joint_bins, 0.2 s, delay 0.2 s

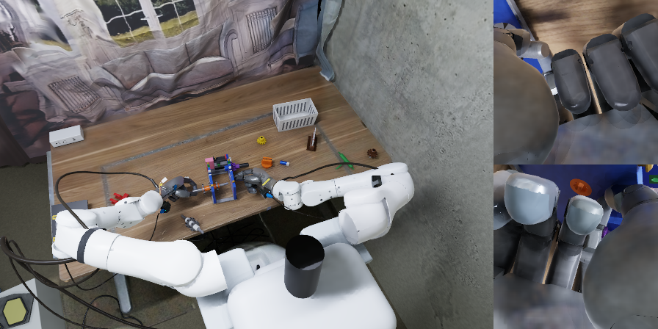R joints -17 -64 -87 -126 74 5 -46, 470 -21 100, 31 93 -20, -51 34 79, 0, tips -40 -162 224, -40 -166 224, -8 -128 156, 13 -124 144, 20 -139 139. L joints -43 59 150 -101 -40 -12 14, 481 142 65, -28 -62 -73, 91 7 -41, 11, tips -48 161 221, -48 180 222, -16 144 139, 0 148 130, 17 150 127. Camera -195 170 1238, 52 -19 -83, -34 -94 0

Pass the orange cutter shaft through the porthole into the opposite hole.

128 128 128 128 128 128 128 0 128 128 128 128 128 128 128 128 128 128 128 128 128 128 128 125 128 129 130 130 128 122 0 128 128 128 128 128 128 128 128 128 128 128 128 128 128 128
